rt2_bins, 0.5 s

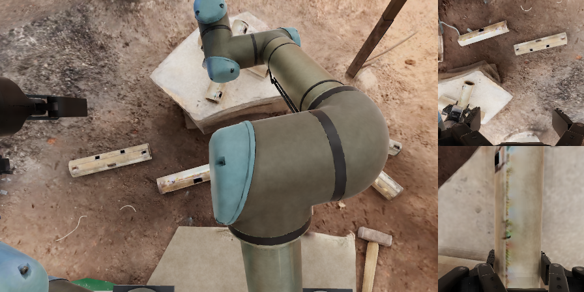R 755 13 63, 26 -10 -96, 37 93 0, 53. L 376 285 430, 47 -2 -88, 1 100 -1, 88. Camera 150 3 824, 37 4 -93, 1 -100 -4

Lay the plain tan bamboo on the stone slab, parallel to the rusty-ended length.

0 125 132 170 127 130 139 217 142 146 66 138 145 93 0
